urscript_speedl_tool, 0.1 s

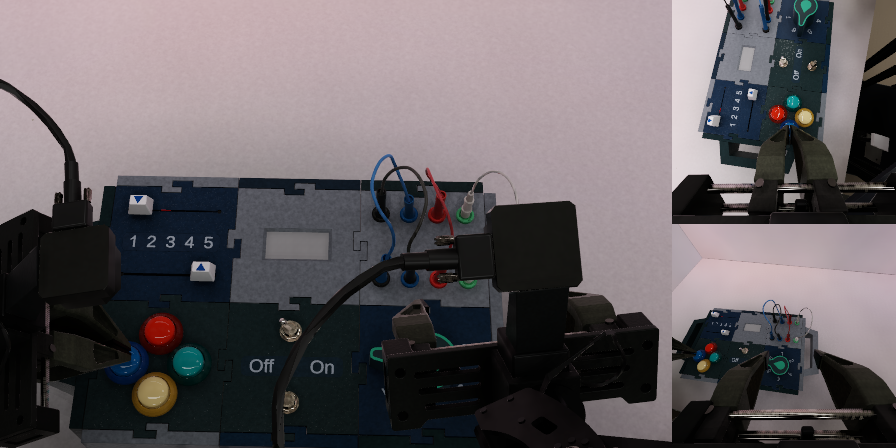R 94 563 213, -9 70 71, 99 0 12, 67. L -161 650 212, 53 85 6, 13 -1 -99, 0. Camera 757, 0 90 44, 100 0 0

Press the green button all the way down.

speedl(in_tool([0.000, 0.000, 0.000, 0.00, 0.00, 0.00]), a=5) # right
rq_move(4) # right
speedl(in_tool([0.067, 0.021, 0.045, -0.02, -0.01, 0.02]), a=5) # left
rq_move(255) # left
